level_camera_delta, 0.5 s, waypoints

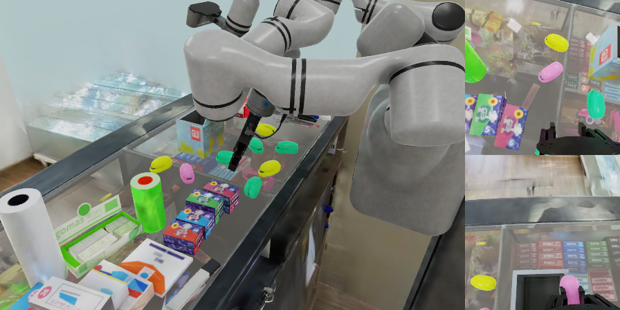R -62 336 859, -35 92 20, 50 0 87, 21. L 9 400 651, -30 94 18, 30 -9 95, 41. Camera 463, 0 51 86, 100 0 0

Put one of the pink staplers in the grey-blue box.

R490515484502499503489 L499500500500500500501
